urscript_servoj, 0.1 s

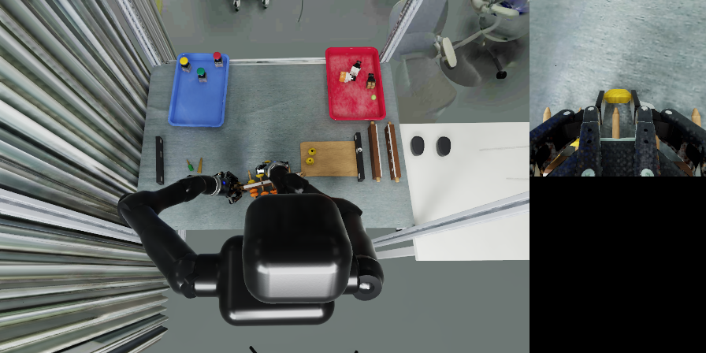R joints -38 -4 66 -75 37 44 42, 441 23 23, 50 23 -84, 24 -96 -11, 33. L joints -54 40 -101 -86 -42 -16 -11, 334 126 16, 14 -60 -79, 97 24 0, 21. Camera 8 14 1247, 30 2 -96, 1 -100 -2
servoj([-0.6547, -0.0657, 1.1547, -1.3142, 0.6421, 0.7667, 0.7343]) # right
rq_move(159) # right
servoj([-0.9366, 0.7004, -1.7551, -1.5042, -0.7259, -0.2864, -0.1971]) # left
rq_move(193) # left

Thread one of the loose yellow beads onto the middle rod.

servoj([-0.6510, -0.0616, 1.1527, -1.3018, 0.6404, 0.7586, 0.7269]) # right
rq_move(255) # right
rq_move(255) # left
